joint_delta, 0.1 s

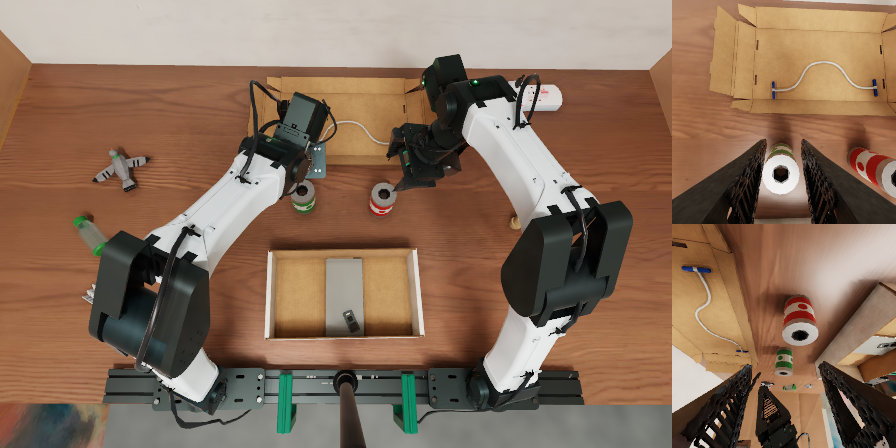R joints 13 118 101 -67 -23 93, 398 -96 139, 2 40 -92, -98 -16 -9, 71. L joints -25 106 79 -33 -10 -23, 430 90 125, 51 -3 -86, 1 -100 4, 39. Camera 65 30 790, 32 -1 -95, 0 -100 1

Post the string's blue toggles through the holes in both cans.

R514508581459562423496 L527544510594469532490
